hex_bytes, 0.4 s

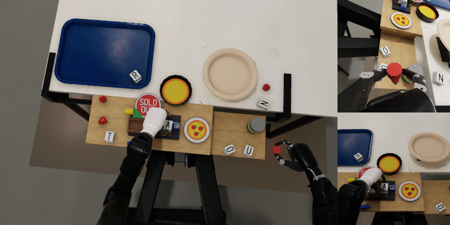R 394 1114 108, -69 68 24, 8 -27 96, 25, tips 0 101 182, 1 141 180, -8 100 123, -30 101 120, -51 110 120. L -6 1193 214, 49 87 -7, 14 0 99, 37, tips 12 104 185, 12 156 185, 14 106 127, 37 110 123, 59 116 121. Camera 1233, 0 98 22, 100 0 0

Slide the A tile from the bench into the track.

800800800800800800DE180080080080080080080080080080080080080080080081F7B27E47B0807780B49800800800800800800800800800800800800800800800
